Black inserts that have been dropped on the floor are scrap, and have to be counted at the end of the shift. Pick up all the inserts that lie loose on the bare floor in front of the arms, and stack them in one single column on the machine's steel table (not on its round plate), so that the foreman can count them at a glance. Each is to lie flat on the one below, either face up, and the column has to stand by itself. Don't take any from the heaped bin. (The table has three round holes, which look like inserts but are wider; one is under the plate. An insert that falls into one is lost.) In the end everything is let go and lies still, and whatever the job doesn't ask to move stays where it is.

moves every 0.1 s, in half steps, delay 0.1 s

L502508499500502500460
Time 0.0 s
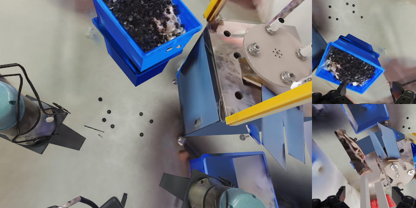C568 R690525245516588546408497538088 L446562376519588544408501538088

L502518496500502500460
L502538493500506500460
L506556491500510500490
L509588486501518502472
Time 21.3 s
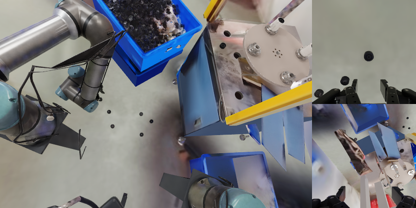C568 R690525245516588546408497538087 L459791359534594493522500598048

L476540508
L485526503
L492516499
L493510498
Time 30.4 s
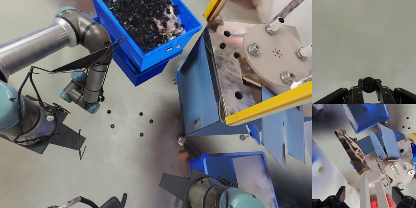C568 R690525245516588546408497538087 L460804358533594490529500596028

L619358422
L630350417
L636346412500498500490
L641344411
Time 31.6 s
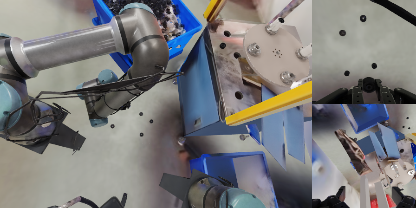C568 R690525245516588546408497538087 L507748331533594490527501596028

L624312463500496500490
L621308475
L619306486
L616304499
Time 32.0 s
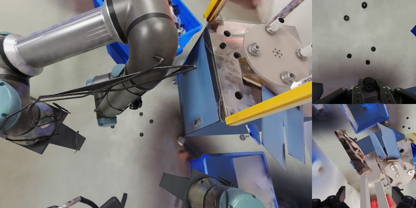C568 R690525245516588546408497538087 L523726327533594491526501597028

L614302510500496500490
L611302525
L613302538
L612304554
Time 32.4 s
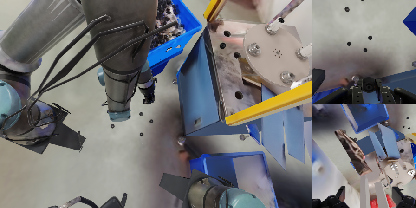C568 R690525245516588546408497538087 L537703327533594491524501597028

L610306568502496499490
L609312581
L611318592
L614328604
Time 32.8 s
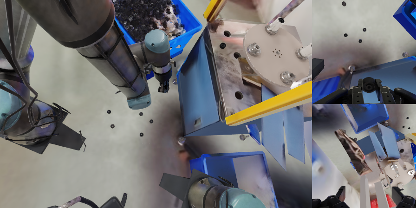C568 R690525245516588546408497538087 L552678336533594492523500597028

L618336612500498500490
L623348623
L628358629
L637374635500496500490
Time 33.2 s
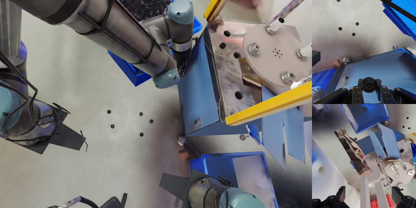C568 R690525245516588546408497538087 L566660350533594492522500597028

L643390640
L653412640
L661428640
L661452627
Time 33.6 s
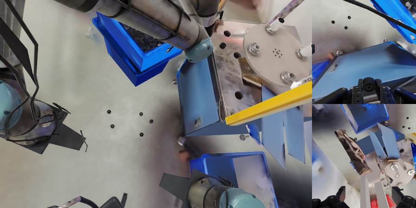C568 R690525245516588546408497538087 L584647367533594493521500598028

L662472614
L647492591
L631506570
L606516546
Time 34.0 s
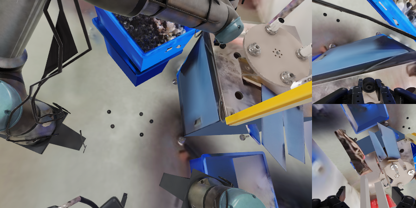C568 R690525245516588546408497538087 L603644380533594493521500598028

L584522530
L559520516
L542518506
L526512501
